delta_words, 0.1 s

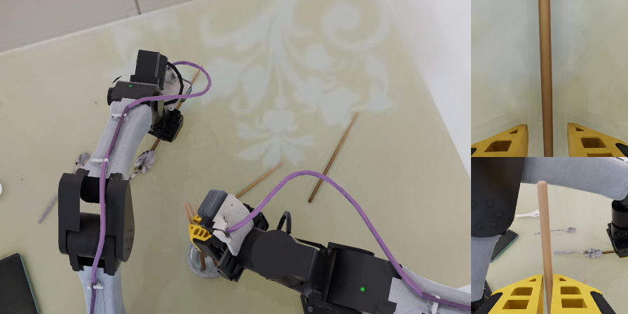R -55 749 102, -83 40 39, 48 16 86, 4. L -151 1046 359, 9 99 15, 89 -1 -46, 24. Camera 1060, 0 96 26, 100 0 0

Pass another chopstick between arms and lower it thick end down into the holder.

R right 0 close 4 L down 13 away 1 tipaway 1 open 1
